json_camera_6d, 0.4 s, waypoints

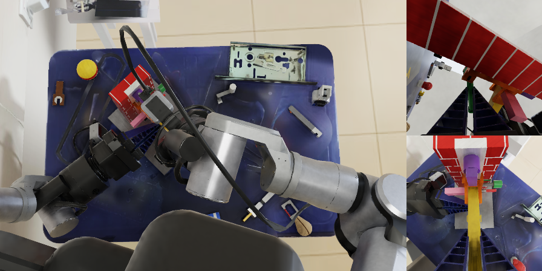R -57 -8 997, -34 -17 93, 70 -70 13, 18. L -98 -21 1073, 77 -63 5, -35 -50 -79, 10. Camera 1166, 0 -18 -98
{"right": {"position": [-0.057, -0.008, 0.997], "rotation": [-0.625, -0.696, -0.353, 0.704, -0.698, 0.129], "gripper": 0.018}, "left": {"position": [-0.098, -0.021, 1.073], "rotation": [-0.524, -0.592, 0.612, -0.355, -0.502, -0.789], "gripper": 0.010}}

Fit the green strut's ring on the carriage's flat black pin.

{"right": {"position": [-0.057, -0.008, 0.997], "rotation": [-0.625, -0.696, -0.353, 0.704, -0.698, 0.130], "gripper": 0.000}, "left": {"position": [-0.098, -0.023, 1.071], "rotation": [-0.493, -0.555, 0.671, -0.406, -0.535, -0.741], "gripper": 0.000}}
